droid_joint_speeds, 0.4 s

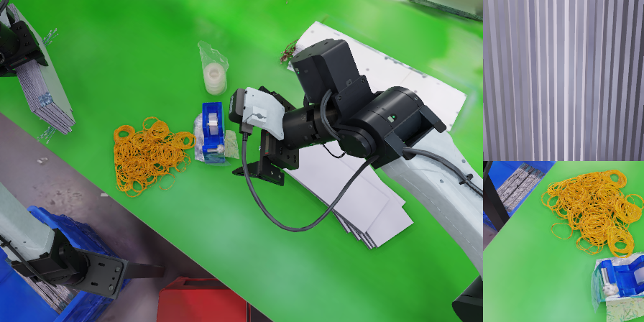R joints 51 128 133 -57 -35 -35, 269 91 249, -13 76 -63, 99 17 -1, 98. L joints 26 116 110 -74 -1 -18, 383 590 154, 16 9 -98, 69 -72 4, 47. Camera 69 47 734, 33 8 -94, 23 -97 0

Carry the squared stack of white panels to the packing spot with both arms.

[0.00, 0.00, 0.00, 0.00, 0.00, 0.00, 0.00, 0.00, 0.00, -0.31, 0.31, 0.00, -0.02, 0.99]
